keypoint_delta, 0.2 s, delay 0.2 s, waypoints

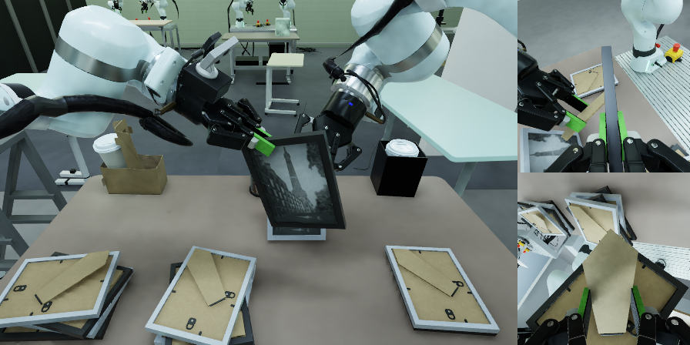R 91 312 486, -54 68 -50, 84 43 -33, 49. L 14 233 447, 84 46 -29, -36 8 -93, 14. Camera 565, 0 54 84, 100 0 0

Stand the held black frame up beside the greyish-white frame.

R510461464538555568470522594 L499502499505499513495502487
